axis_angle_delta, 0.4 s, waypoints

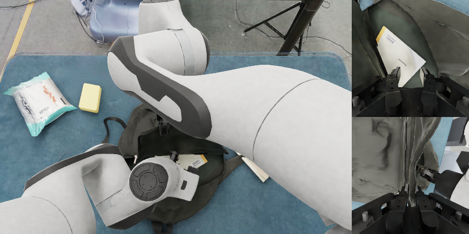R 478 26 214, -45 1 -89, -88 -17 44, 9. L 381 8 75, 22 -8 -97, -91 33 -24, 40. Camera 242 -20 847, 39 2 -92, 2 -100 -1

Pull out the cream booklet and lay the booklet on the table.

right position: 0.0 0.0 0.1; gripper: 0.0
left position: 0.7 -0.3 -1.6; rotation: 0.08 -0.37 -0.92 0.1; gripper: 4.0
